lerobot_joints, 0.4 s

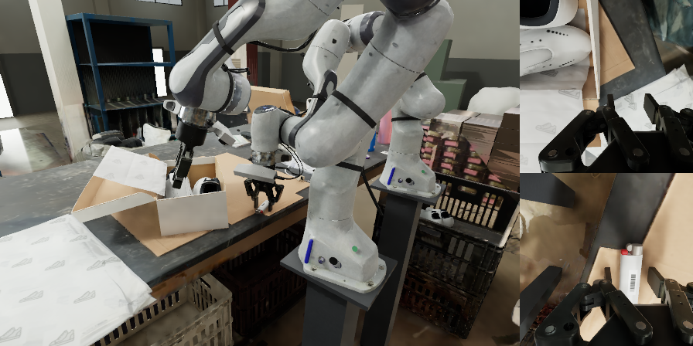R joints 45 33 14 -118 -16 149 146, 296 204 13, 0 0 -100, 97 25 0, 50. L joints 0 -29 31 -164 48 148 -64, 353 501 198, 20 28 -94, -80 59 0, 42. Camera -290 937 540, 58 -71 -39, -77 -64 1
{"right_j1.pos": 45.2, "right_j2.pos": 33.1, "right_j3.pos": 14.3, "right_j4.pos": -117.7, "right_j5.pos": -16.3, "right_j6.pos": 149.4, "right_j7.pos": 145.7, "right_grip.pos": 57, "left_j1.pos": 0.2, "left_j2.pos": -29.5, "left_j3.pos": 30.5, "left_j4.pos": -164.0, "left_j5.pos": 47.9, "left_j6.pos": 148.2, "left_j7.pos": -64.4, "left_grip.pos": 48}

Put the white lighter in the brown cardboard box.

{"right_j1.pos": 45.1, "right_j2.pos": 32.6, "right_j3.pos": 14.4, "right_j4.pos": -117.9, "right_j5.pos": -15.8, "right_j6.pos": 148.7, "right_j7.pos": 145.4, "right_grip.pos": 11, "left_j1.pos": 0.2, "left_j2.pos": -29.5, "left_j3.pos": 30.5, "left_j4.pos": -164.0, "left_j5.pos": 48.0, "left_j6.pos": 148.2, "left_j7.pos": -64.4, "left_grip.pos": 47}
